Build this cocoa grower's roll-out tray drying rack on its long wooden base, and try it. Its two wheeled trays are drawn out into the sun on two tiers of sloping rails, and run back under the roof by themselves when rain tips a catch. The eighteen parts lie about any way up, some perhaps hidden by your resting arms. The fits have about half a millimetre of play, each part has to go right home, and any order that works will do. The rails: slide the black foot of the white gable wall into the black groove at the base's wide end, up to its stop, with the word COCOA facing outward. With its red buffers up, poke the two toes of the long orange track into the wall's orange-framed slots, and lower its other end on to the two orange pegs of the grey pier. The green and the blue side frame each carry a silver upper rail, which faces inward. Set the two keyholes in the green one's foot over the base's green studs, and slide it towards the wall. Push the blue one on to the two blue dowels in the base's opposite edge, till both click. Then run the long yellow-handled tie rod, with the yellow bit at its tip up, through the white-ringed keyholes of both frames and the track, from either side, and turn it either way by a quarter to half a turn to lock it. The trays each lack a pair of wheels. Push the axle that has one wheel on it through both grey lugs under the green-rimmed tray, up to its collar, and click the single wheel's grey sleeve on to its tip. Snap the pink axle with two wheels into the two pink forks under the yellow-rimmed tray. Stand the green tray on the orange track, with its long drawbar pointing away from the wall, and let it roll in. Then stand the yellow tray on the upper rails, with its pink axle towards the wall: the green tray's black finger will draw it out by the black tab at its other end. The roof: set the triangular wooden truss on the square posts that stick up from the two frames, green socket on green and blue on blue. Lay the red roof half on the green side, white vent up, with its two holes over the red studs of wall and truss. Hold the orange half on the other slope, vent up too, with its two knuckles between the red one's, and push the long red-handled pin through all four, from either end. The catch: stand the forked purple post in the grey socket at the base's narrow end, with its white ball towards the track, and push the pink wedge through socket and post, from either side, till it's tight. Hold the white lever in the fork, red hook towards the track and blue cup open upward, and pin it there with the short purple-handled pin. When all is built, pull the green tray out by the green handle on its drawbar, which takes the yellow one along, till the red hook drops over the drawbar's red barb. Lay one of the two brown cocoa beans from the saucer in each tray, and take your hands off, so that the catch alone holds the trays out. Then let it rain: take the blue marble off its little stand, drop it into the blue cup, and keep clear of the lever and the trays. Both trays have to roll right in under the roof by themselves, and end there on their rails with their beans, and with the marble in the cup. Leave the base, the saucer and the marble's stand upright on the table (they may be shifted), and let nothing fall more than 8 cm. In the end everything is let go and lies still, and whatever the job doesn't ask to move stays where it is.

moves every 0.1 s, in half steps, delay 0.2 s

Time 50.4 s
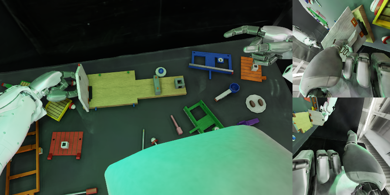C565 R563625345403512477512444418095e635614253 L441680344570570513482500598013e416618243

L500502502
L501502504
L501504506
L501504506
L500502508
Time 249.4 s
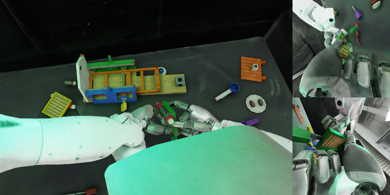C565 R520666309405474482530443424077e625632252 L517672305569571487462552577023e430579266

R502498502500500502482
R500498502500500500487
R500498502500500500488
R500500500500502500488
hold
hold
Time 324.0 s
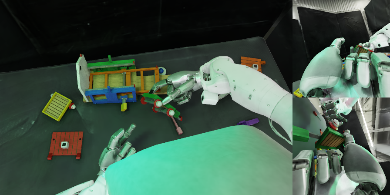C565 R512666324432502426549426453068e602623281 L489653296541427554558567546035e408622217

L501496486527506525500e501506480
L501498488527508525500e502510474
L503504486525508526500
L503502486525508526500
L503500488525508526500
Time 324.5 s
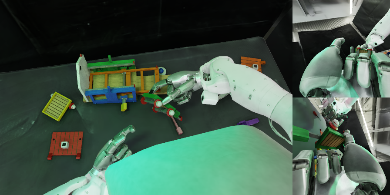C565 R512666324432502426549426453068e602623281 L489652292561428532547565559035e408623214

L502500490523508526500e498500483
L501500494515506516500e501508478
L502504492511506515500
L506502491516508520500
L503502495514506518500
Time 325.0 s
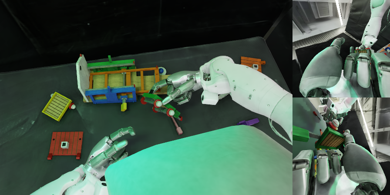C565 R512666324432502426549426453068e602623281 L490652289577438514538562569035e408622211

L503502495513506515500e501504488
L503502495513508515500e502506484
L504504493511508515500
L503502495509506512500
L503500497509506512500
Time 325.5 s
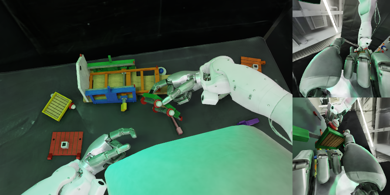C565 R512666324432502426549426453068e602623281 L491653287587451500533558574035e407622210

L503502495511506515500
L503502495512508517500e500502490
L503502497511508515500e503506488
L505502495509506512500
L505502495511508513500
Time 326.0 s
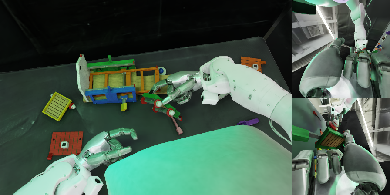C565 R512666324432502426549426453068e602623281 L491654286592462491530555578035e407621209

L503502495511508515500
L503502497509506514500
L502500498505504507500
Le503506495
Le503508495
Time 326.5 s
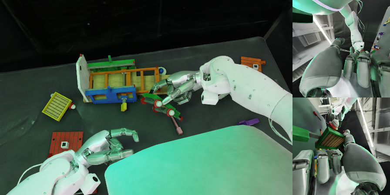C565 R512666324432502426549426453068e602623281 L492654285595474483529552580035e406620210

hold
hold
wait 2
L503504497509506512500
L508506492519514525500
L508504494520516527500
